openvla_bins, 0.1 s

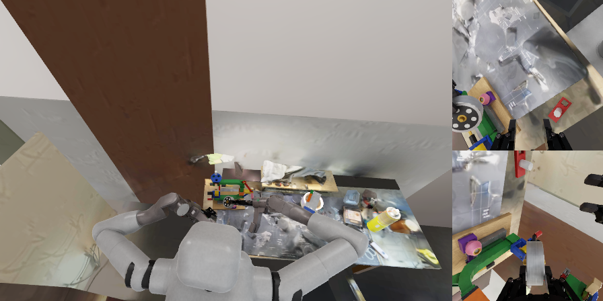R 39 288 1098, -77 13 62, -62 -36 -70, 24. L -71 357 1034, 49 52 70, -59 79 -18, 36. Camera 1193, 2 -65 -76

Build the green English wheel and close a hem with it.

128 128 128 128 128 128 37 126 131 130 133 125 141 121
